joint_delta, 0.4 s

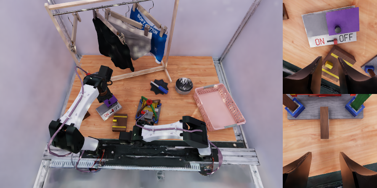R joints 86 114 82 -65 47 101, 128 34 58, 71 -14 -69, -21 -98 -1, 46. L joints -15 78 74 -68 -19 -45, 265 266 173, 35 23 -91, 54 -84 0, 26. Camera -165 40 956, 51 2 -86, 2 -100 -1

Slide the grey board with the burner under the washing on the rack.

R501514504498531503501 L500500500500500500501
